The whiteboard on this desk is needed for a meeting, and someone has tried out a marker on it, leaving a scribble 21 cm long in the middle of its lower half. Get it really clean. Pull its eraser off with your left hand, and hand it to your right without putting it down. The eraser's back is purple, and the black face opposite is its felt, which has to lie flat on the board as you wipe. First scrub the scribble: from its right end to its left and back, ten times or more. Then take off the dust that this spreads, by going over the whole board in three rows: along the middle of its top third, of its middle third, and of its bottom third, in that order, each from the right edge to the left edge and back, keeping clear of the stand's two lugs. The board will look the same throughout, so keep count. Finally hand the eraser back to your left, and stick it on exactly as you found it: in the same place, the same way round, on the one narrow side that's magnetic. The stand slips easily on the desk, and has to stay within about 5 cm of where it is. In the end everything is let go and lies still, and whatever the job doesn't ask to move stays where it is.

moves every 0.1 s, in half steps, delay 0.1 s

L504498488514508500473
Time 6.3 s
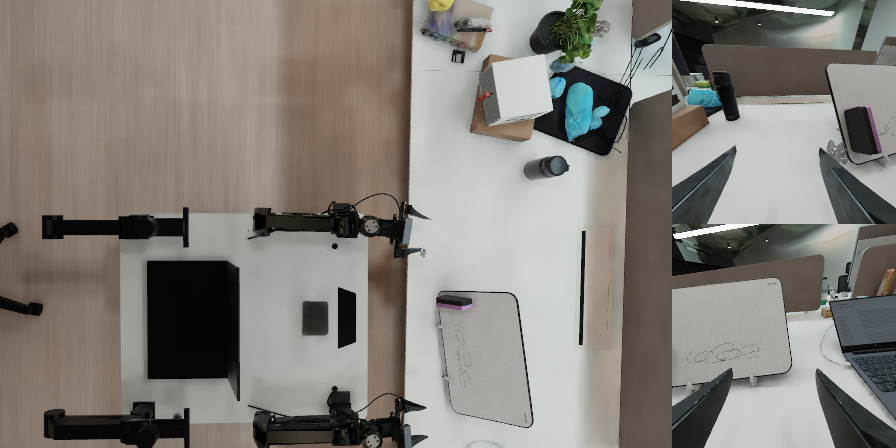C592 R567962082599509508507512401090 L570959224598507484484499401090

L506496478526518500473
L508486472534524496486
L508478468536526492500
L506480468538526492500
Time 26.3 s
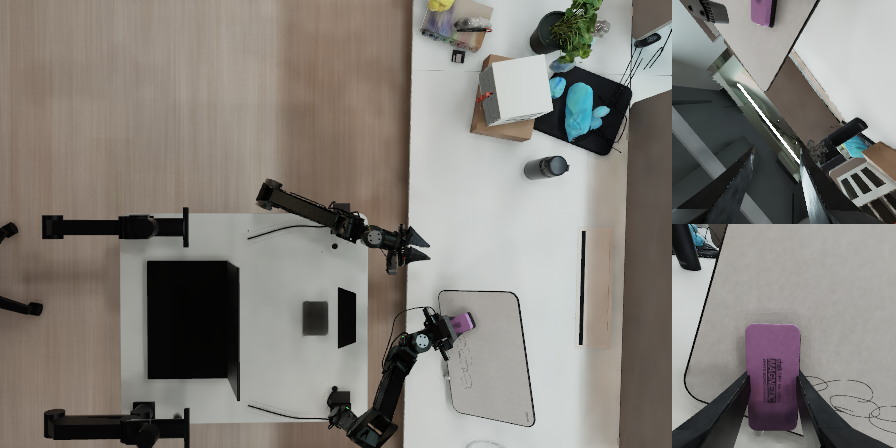C592 R594977150589537525536474410048 L568944211595511472510577563050

R508494428
R506496432
R506498432500496500490
R506498432
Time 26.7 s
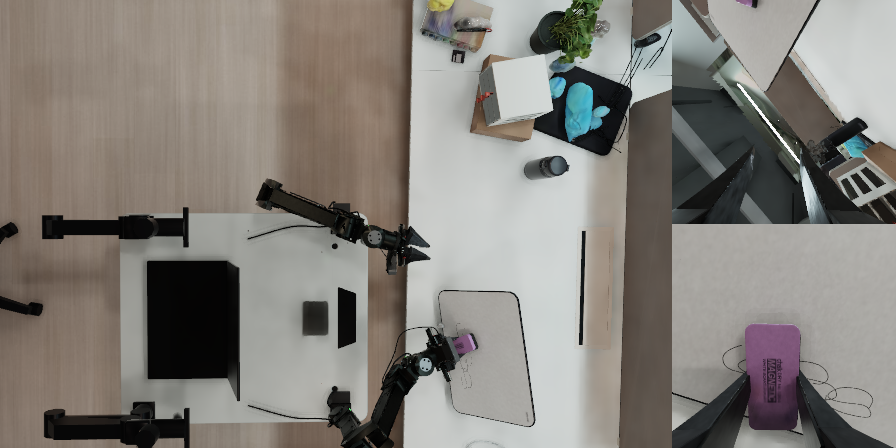C592 R596977132590537525535475410048 L568944211595511472510577563050

R508498432
R506500434
R506500434
R506500432
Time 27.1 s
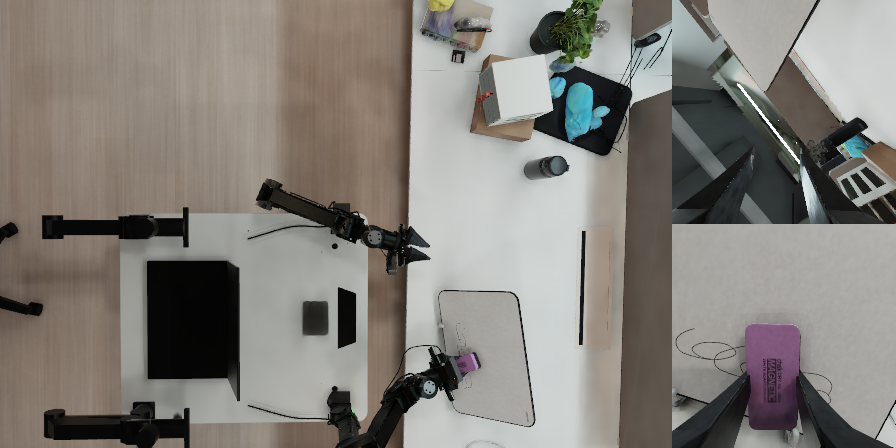C592 R598977119590537525535475410048 L568944211595511472510577563050

R506500434500494498490
R508498434500496498490
R510498434500498500490
R510500436500500500490
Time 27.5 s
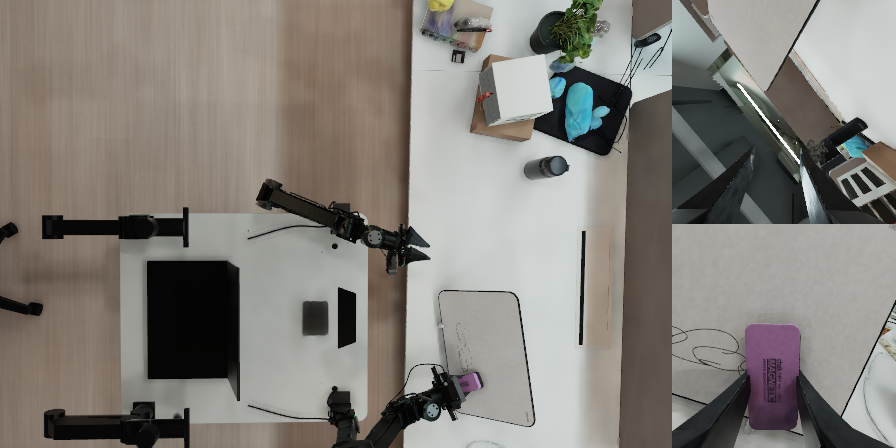C592 R601976102590536524534475409048 L568944211595511472510577563050

R500504494500500500490
R490506552500502500490
R488504578
R492500570502506500490
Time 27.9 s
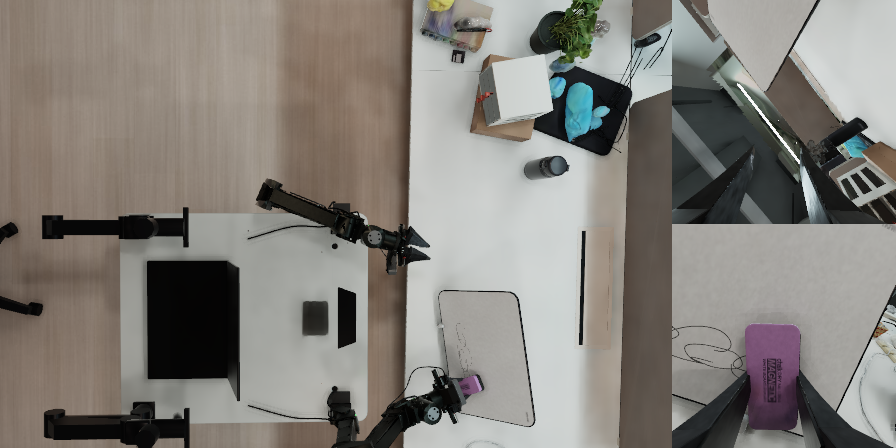C592 R600977108590537524535473410048 L568944211595511472510577563050

R494496570504506500490
R492500570
R490504568
R490504568
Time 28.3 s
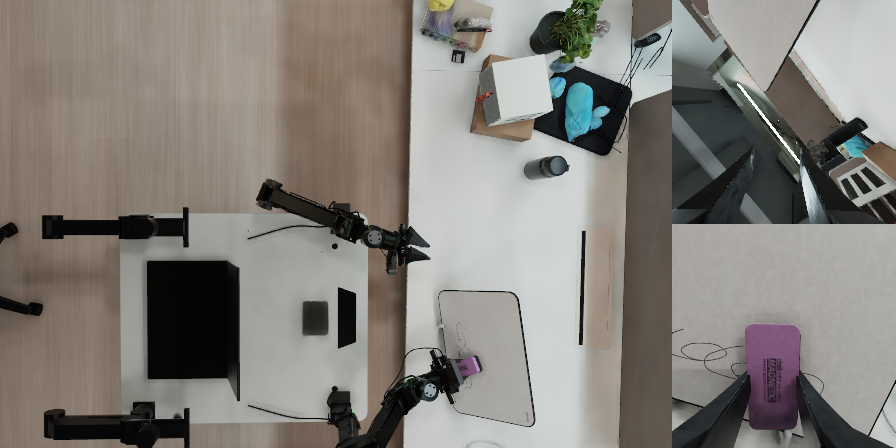C592 R599976120590536523534474409048 L568944211595511472510577563050

R490504568500502502490
R490504570
R490506570
R490506568
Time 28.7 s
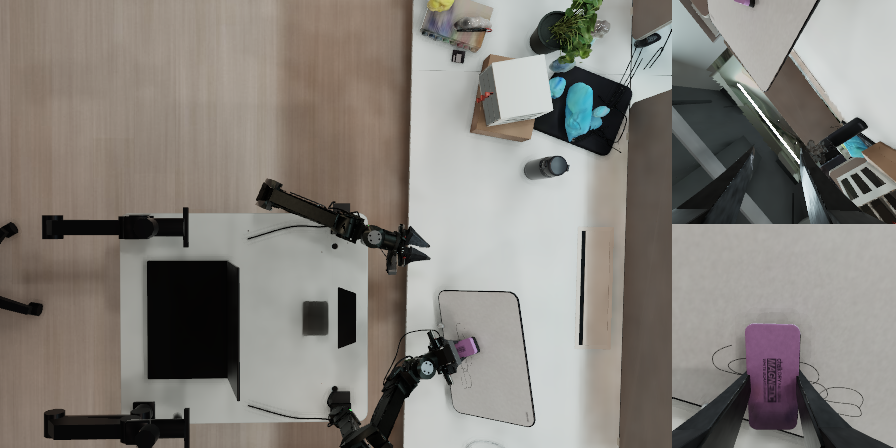C592 R597976135590536523534473410048 L568944211595511472510577563050

R490504568502502500490
R490506572502498500490
R490504572
R496504512500498502490
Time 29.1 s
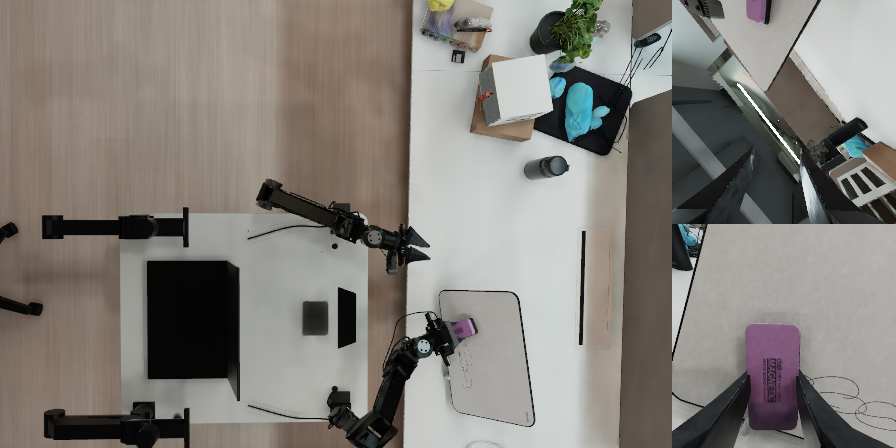C592 R595976151590535524535473410048 L568944211595511472510577563050

R500504452
R506502422502498500490
R508496426
R506496432
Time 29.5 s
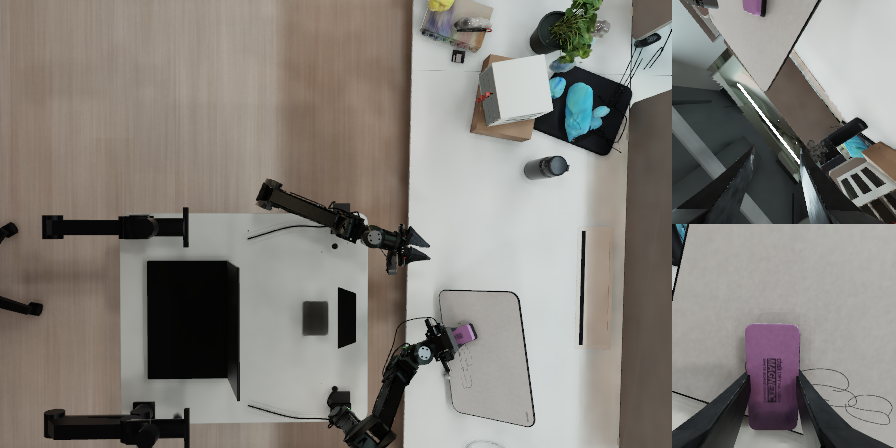C592 R596977141590537525535474410048 L568944211595511472510577563050

R506496432
R506498432
R508500432
R508500434
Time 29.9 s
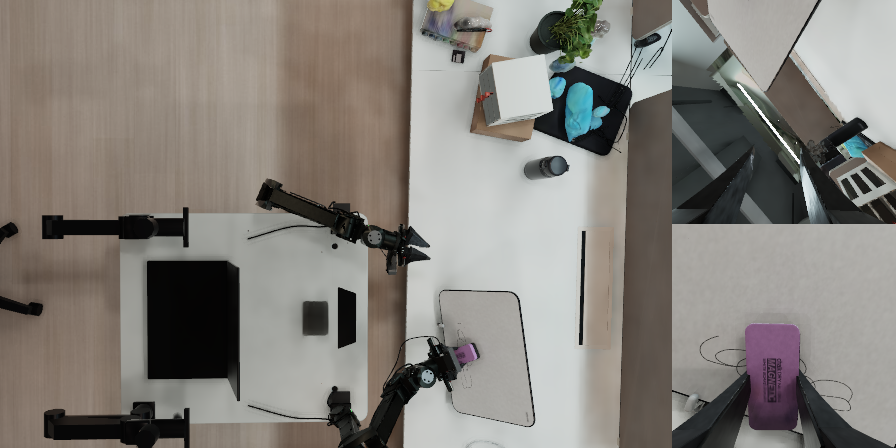C592 R598977125590536525535475410048 L568944211595511472510577563050

R506498434500496500490
R506498434
R504502438
R500504462
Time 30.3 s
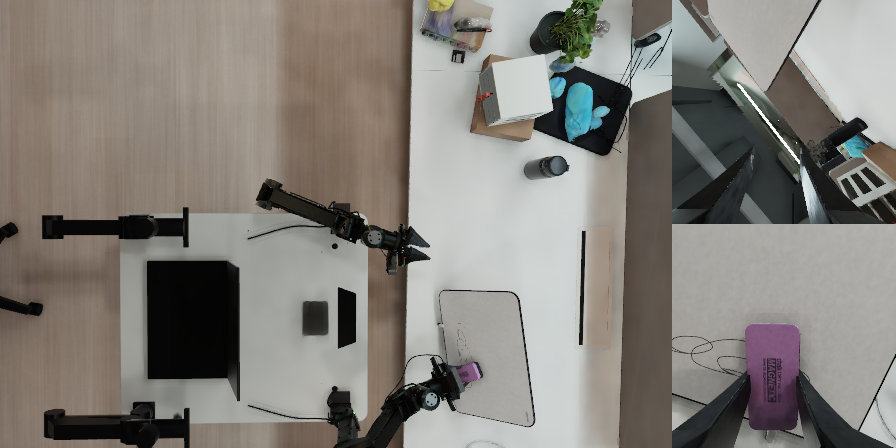C592 R600977110590536525535475410048 L568944211595511472510577563050

R502502472
R502502472
R502502470500500500490
R502502478
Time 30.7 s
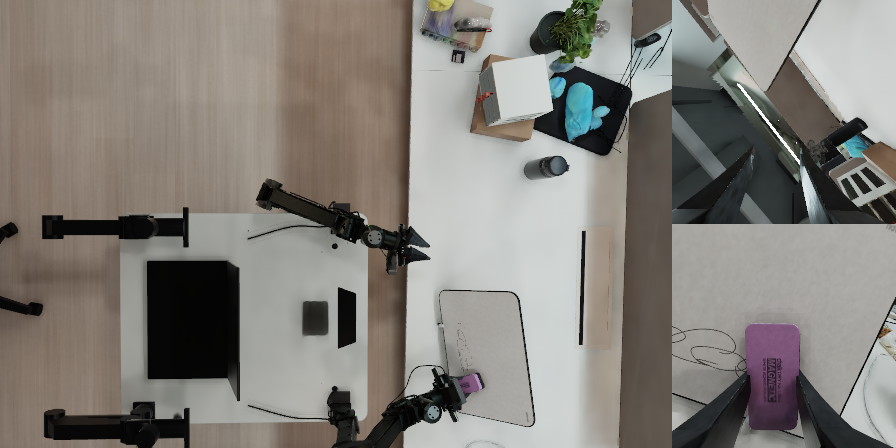C592 R601976104590536525535475410048 L568944211595511472510577563050

R500504484
R500502486
R500502488
R500502488
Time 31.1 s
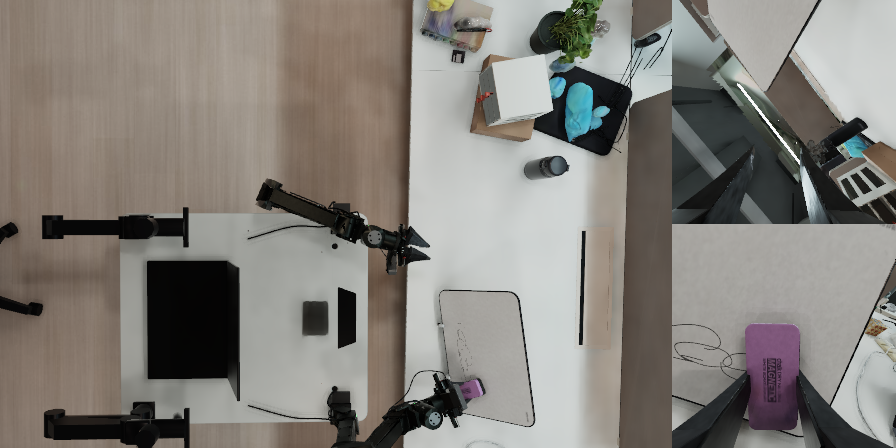C592 R601977100590536525535475410048 L568944211595511472510577563050

R500502490500500500490
R500502488
R500502492
hold
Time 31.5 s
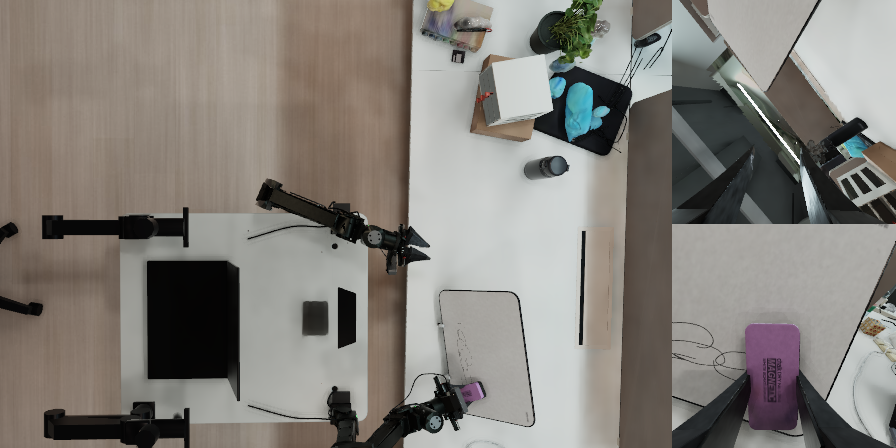C592 R602976098590536525535475410048 L568944211595511472510577563050

hold
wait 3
R494502530500502500490
R492500560
R492498574502504502490
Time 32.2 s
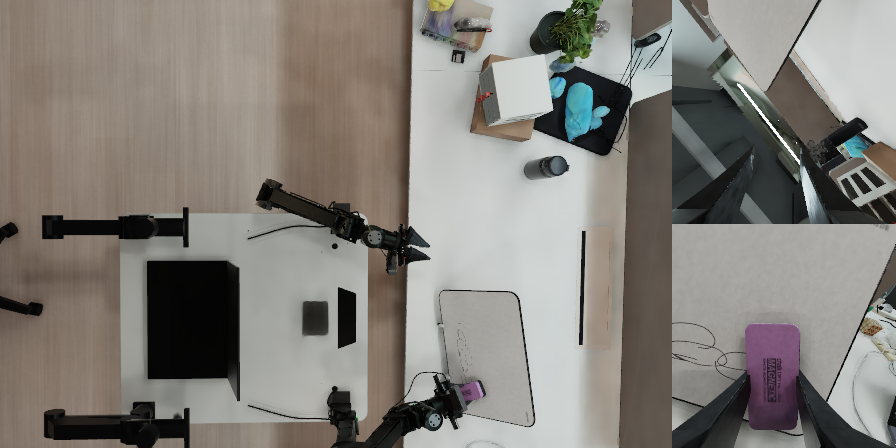C592 R600977104590536525535474410048 L568944211595511472510577563050

R498496544502508500490
R498498542502506500490
R494502558
R492498574
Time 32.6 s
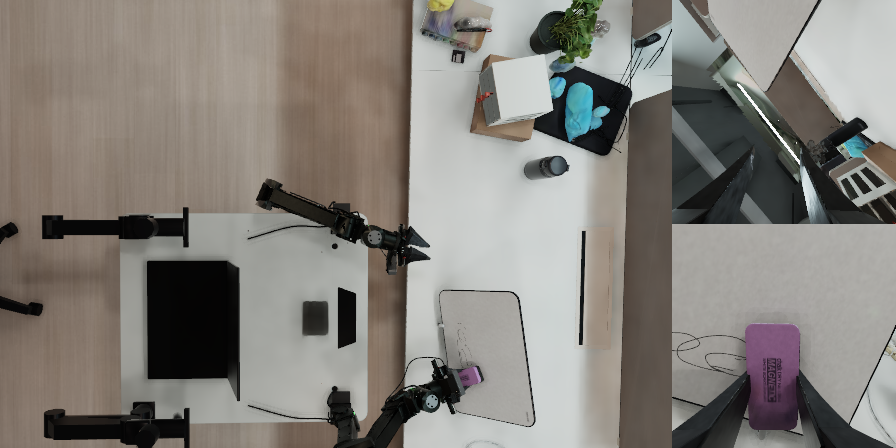C592 R599977115590536523534474410048 L568944211595511472510577563050

R492500572
R494500568
R494502568
R494500570
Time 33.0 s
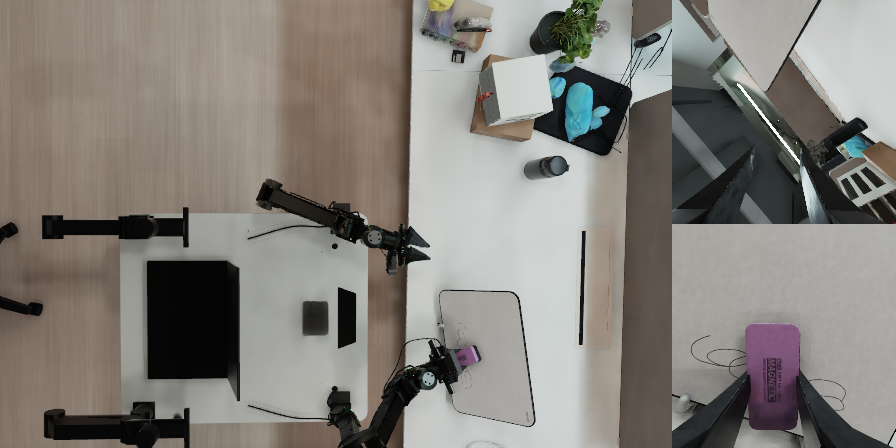C592 R598977130590536524534474410048 L568944211595511472510577563050

R492500570
R490504570
R490502570500502502490
R492500570
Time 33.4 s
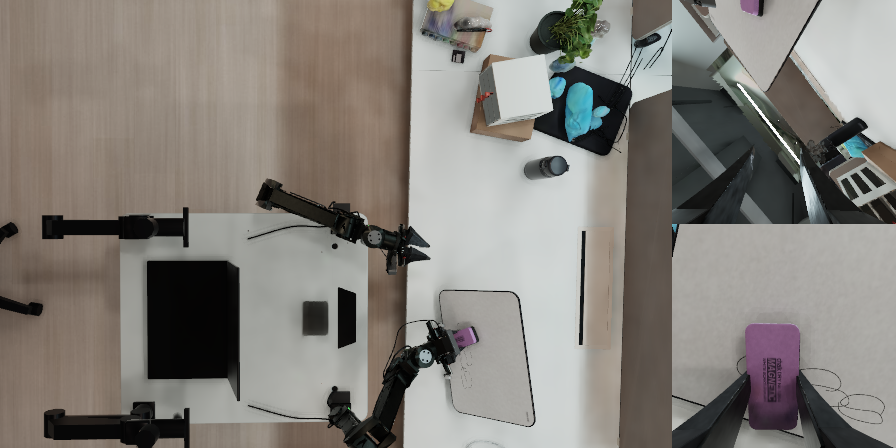C592 R596976143590536524534474410048 L568944211595511472510577563050

R492500570500500502490
R498502510500500500490
R502502452
R508496424502498500490
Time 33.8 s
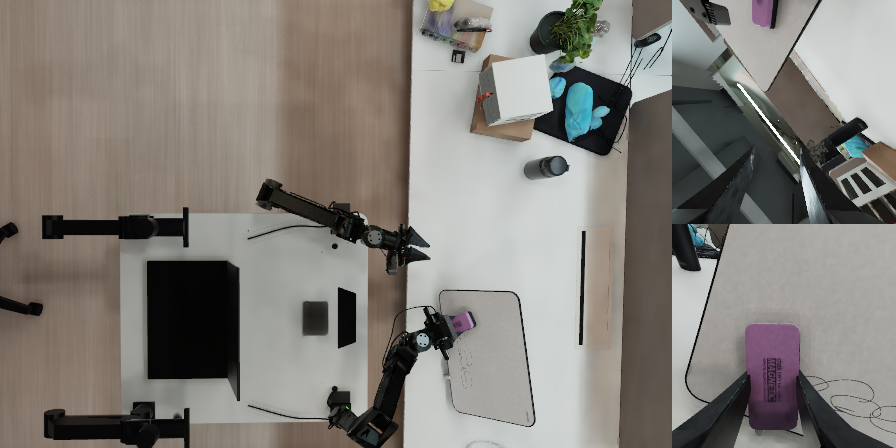C592 R595977150590537525536474410048 L568944211595511472510577563050

R510492424
R510494430
R508496434
R508494434
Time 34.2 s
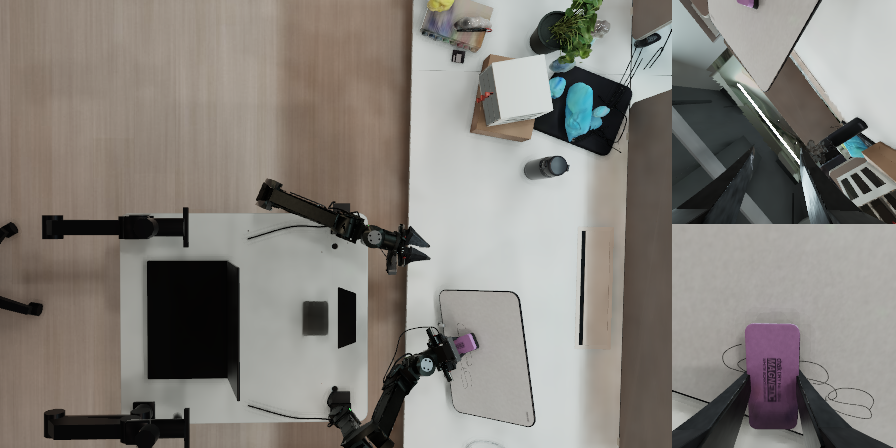C592 R597977133589537526536475410048 L568944211595511472510577563050

R510494432
R508496434
R508496434
R508496432
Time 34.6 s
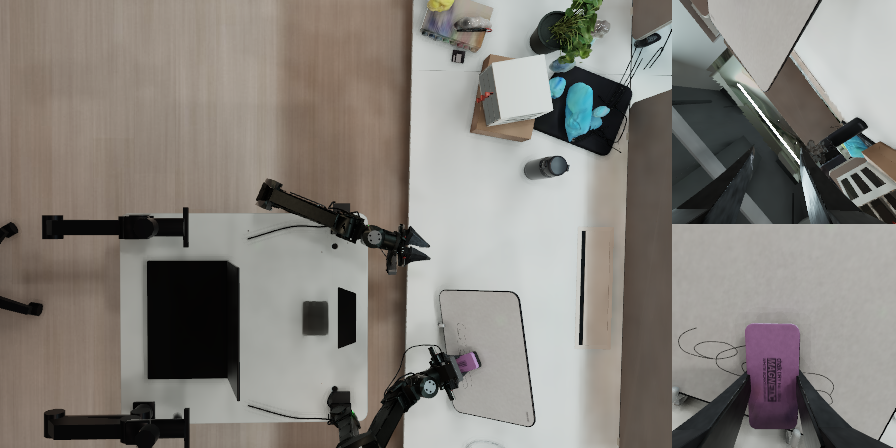C592 R598977120589537525536476410048 L568944211595511472510577563050

R508496434
R510496434
R512496434498498498490
R514496434498500498490
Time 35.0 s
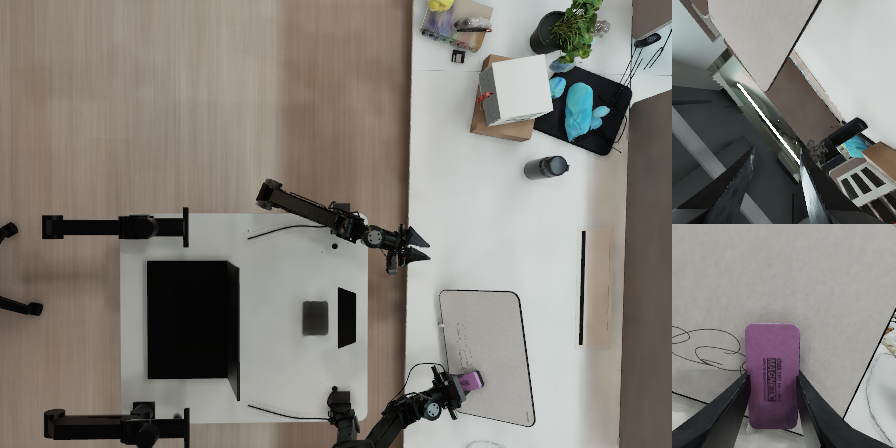C592 R601977105590537525535476409048 L568944211595511472510577563050

R504498494500502500490
R494498548500504500490
R490500576500504500490
R492500570
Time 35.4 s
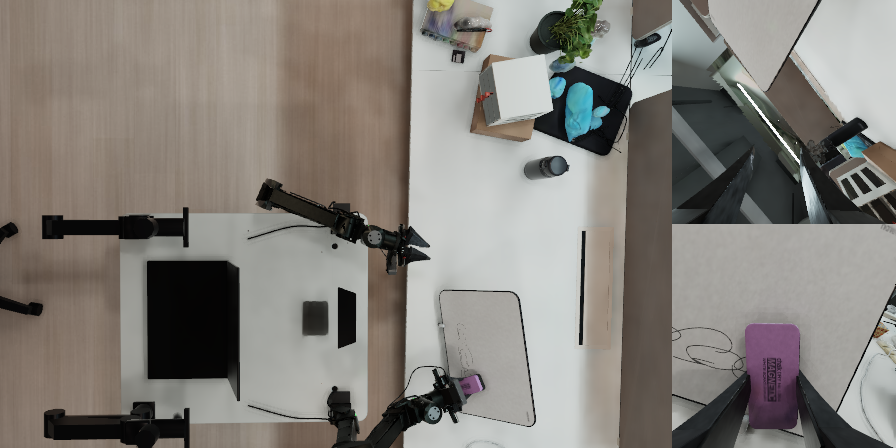C592 R600977108590537524535474410048 L568944211595511472510577563050

R494498568
R494498568
R494500568
R492502570
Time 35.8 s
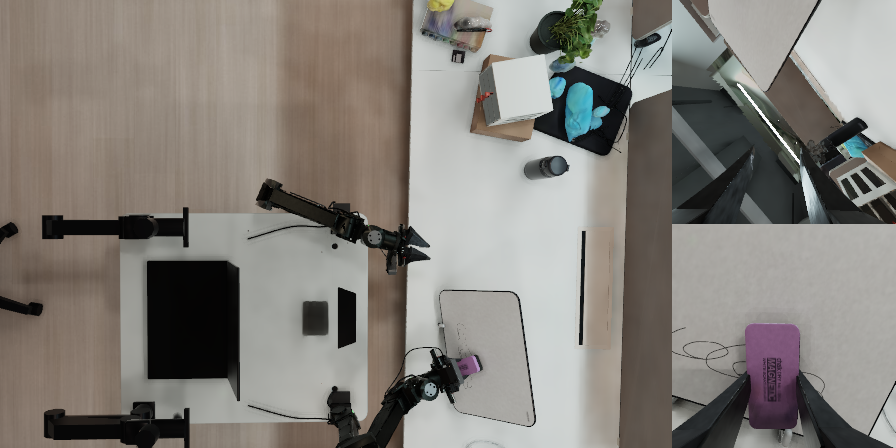C592 R599976123590536523534473410048 L568944211595511472510577563050

R492502570
R492502568502502502490
R492500568
R492502570
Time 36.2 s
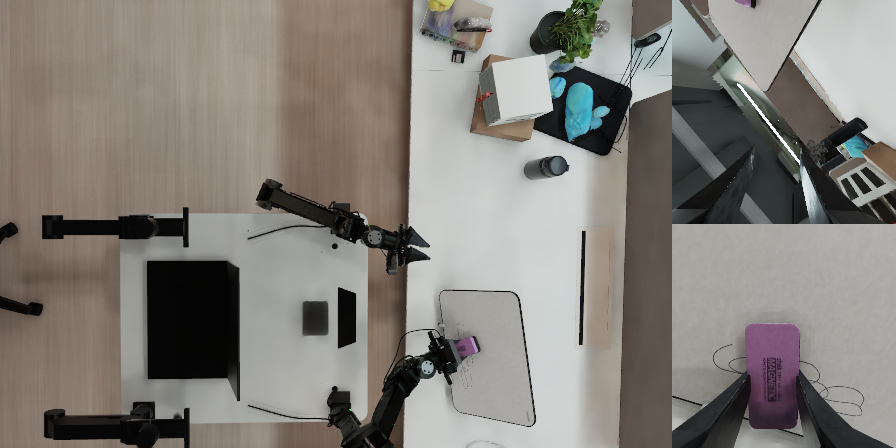C592 R597976135590536523534474410048 L568944211595511472510577563050

R492502572500502500490
R492500572500500500490
R490502572
R496502510502498502490
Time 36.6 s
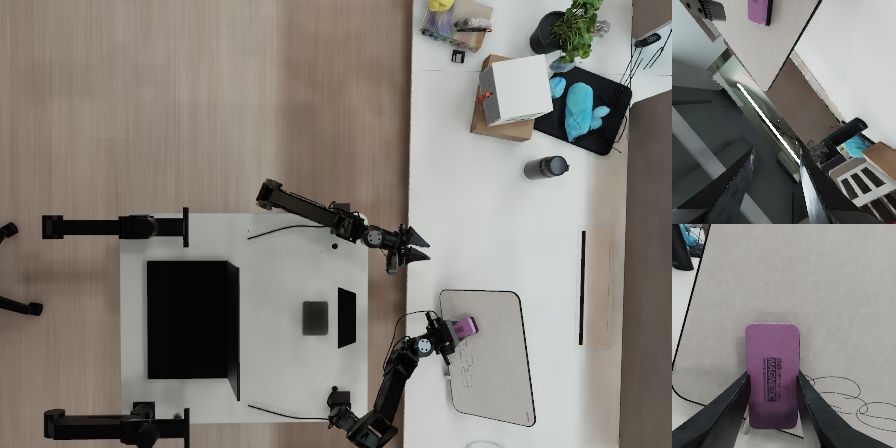C592 R595976152590536525536473410048 L568944211595511472510577563050

R504500450
R510496424502500498490
R510492428
R508494432
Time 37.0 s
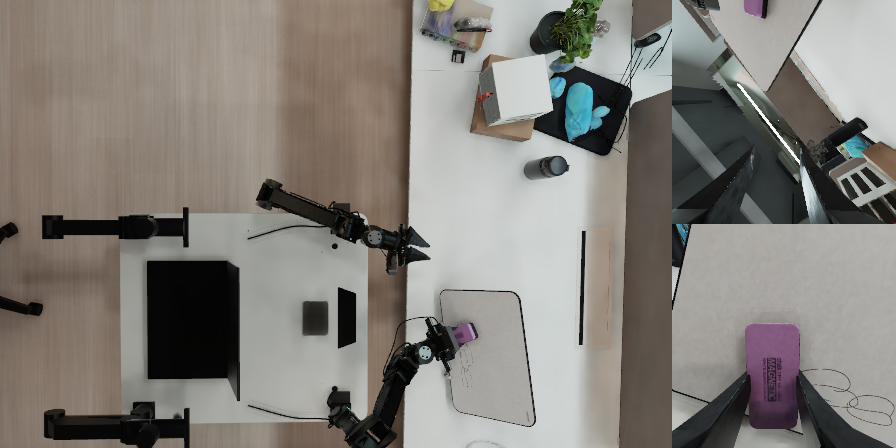C592 R596977140590537525536474410048 L568944211595511472510577563050

R508494432
R508494432
R510494432500496500490
R510494434
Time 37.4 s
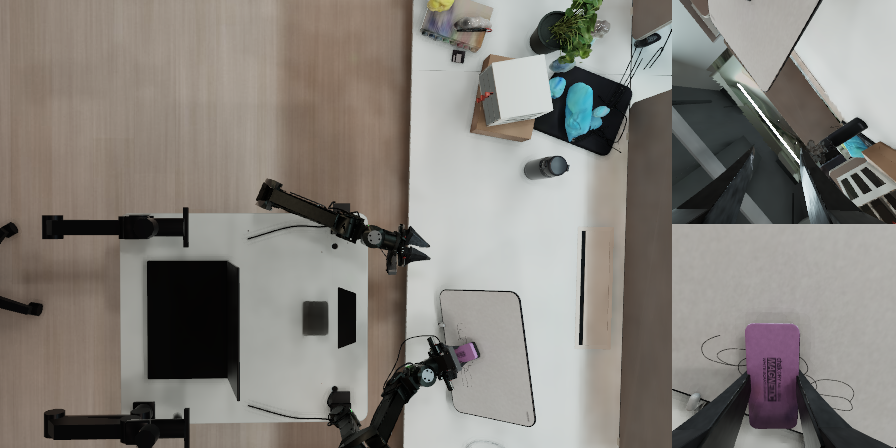C592 R598977125590536525536475410048 L568944211595511472510577563050

R508498434
R506502434
R506498438
R504494462
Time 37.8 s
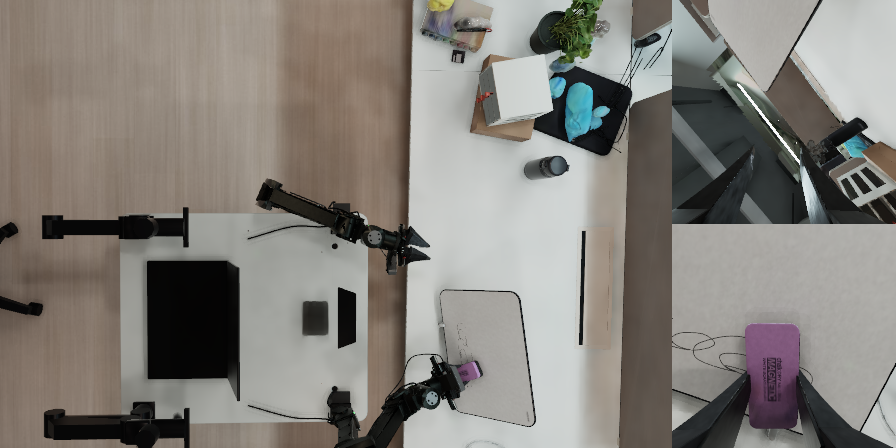C592 R599977113589537525536475410048 L568944211595511472510577563050

R504496472
R506496472
R506496470500500498490
R506498476
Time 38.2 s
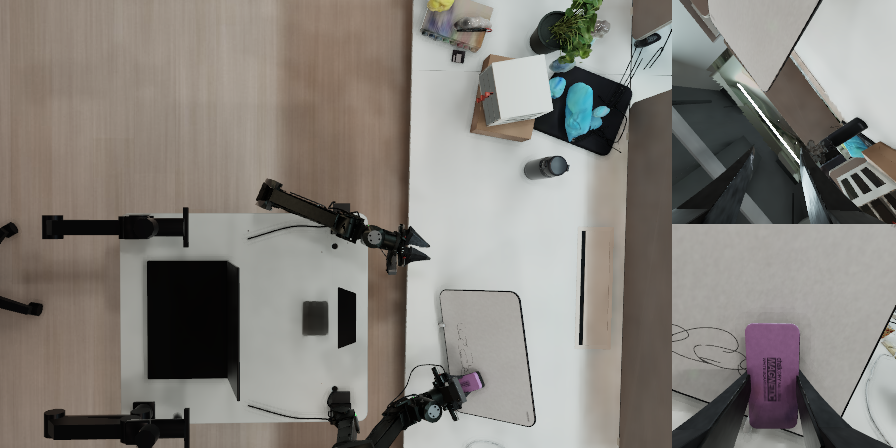C592 R601977105589537525536475410048 L568944211595511472510577563050

R504498482
R504496486500500498490
R502498486
R504498484
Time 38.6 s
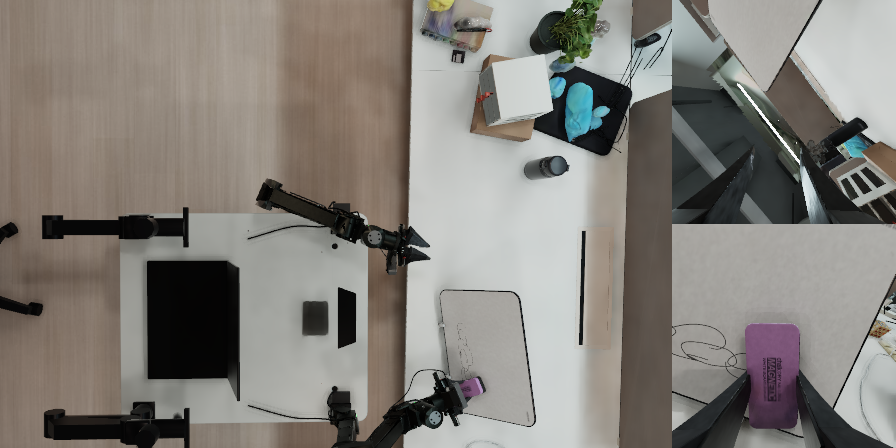C592 R601977101590536526536475410048 L568944211595511472510577563050

R504498484
R504498486500502500490
R502498490
hold
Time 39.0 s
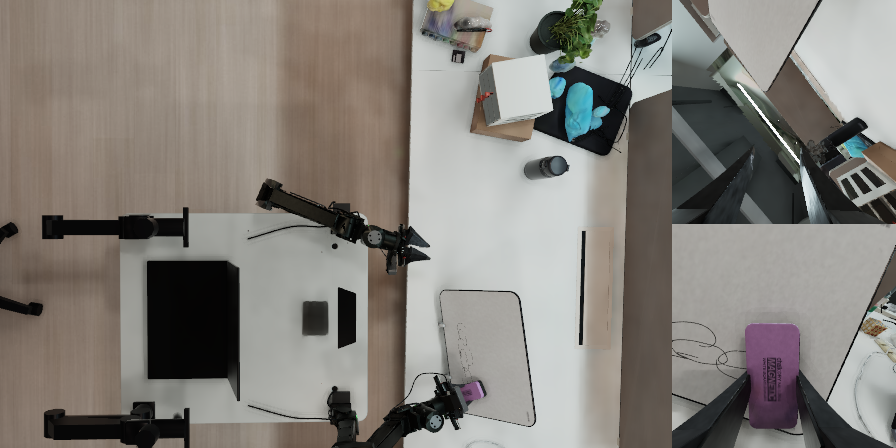C592 R602977099590536525535475410048 L568944211595511472510577563050

hold
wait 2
R498500530
R494500560500504500490
R492500574500506500490
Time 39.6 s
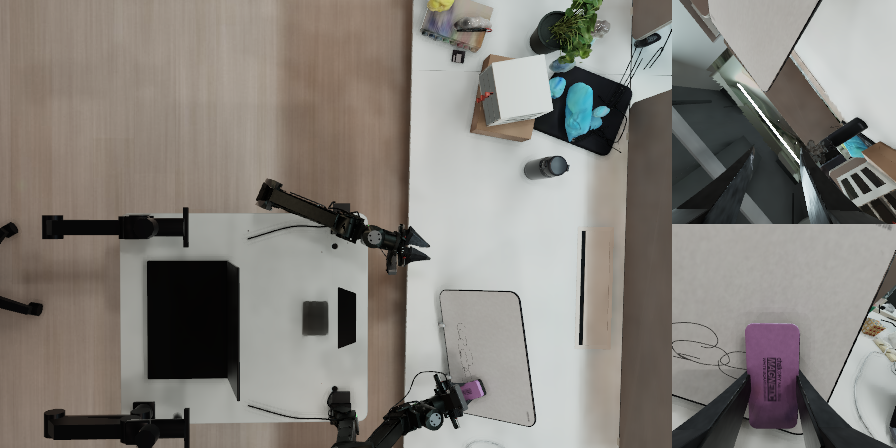C592 R601977105590537525535474410048 L568944211595511472510577563050

R494498570502508500490
R494498568502506500490
R492500568
R492502568
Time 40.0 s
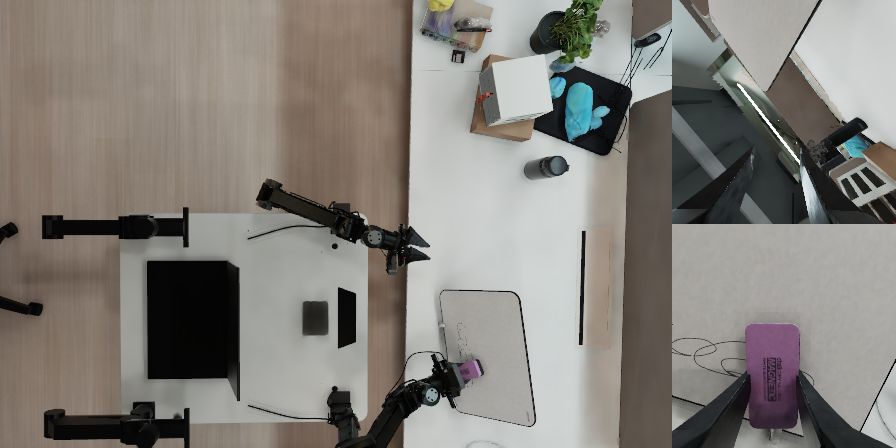C592 R600976117590536523534474410048 L568944211595511472510577563050

R492502570
R492502568
R492502570
R492502570
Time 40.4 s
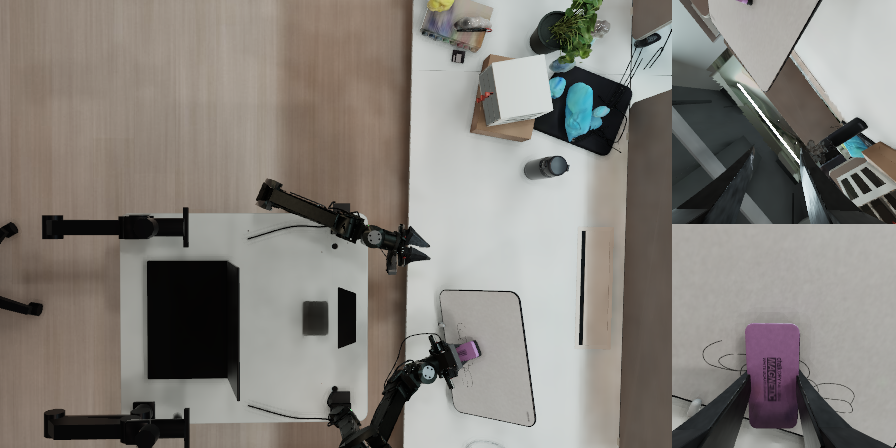C592 R598976134590536523534473410048 L568944211595511472510577563050

R492504570500502502490
R492502568500500502490
R490502570
R490504572502498500490
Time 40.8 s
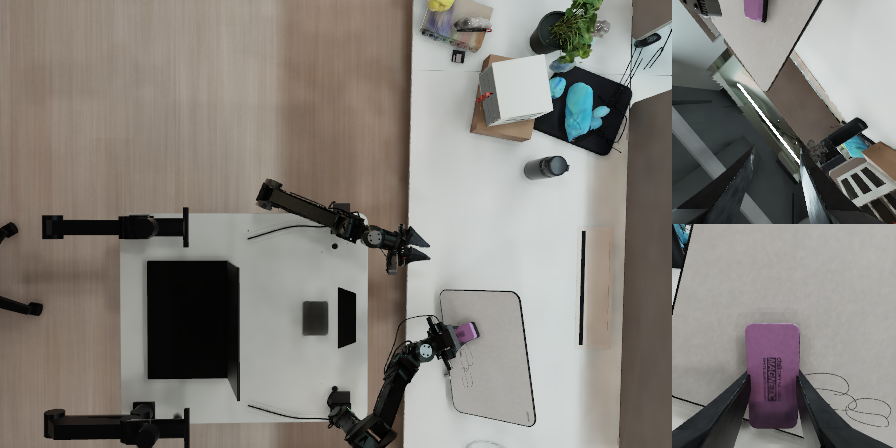C592 R596976148590536524535473410048 L568944211595511472510577563050

R496502510
R504500450
R510496424502500500490
R510494428
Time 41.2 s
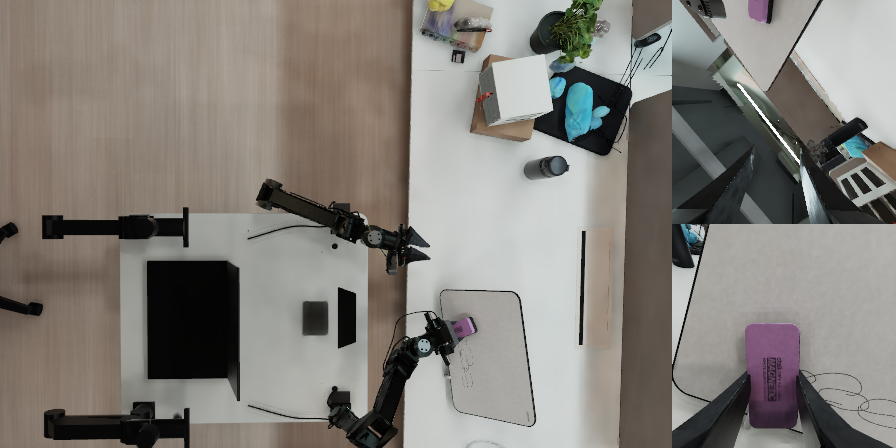C592 R596977144590537524535474410048 L568944211595511472510577563050

R508496432
R508496434
R508496434
R508496432
